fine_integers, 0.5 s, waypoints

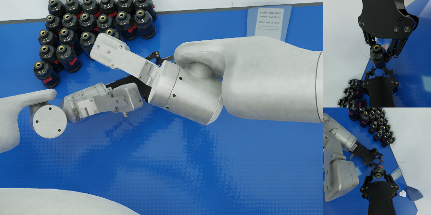R 418 -37 136, 55 26 -79, 81 -39 43, 39. L 469 -11 67, 56 -78 -28, -74 -31 -60, 39. Camera 5 -202 861, 42 22 -88, 10 -98 -19
41809,-3747,13621,23401,16671,9601,3890,46888,-1101,6739,16553,-17349,17736,3908

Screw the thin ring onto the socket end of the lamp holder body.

42529,-2763,12915,23438,16664,9604,0,46888,-1105,6743,16552,-17349,17737,0
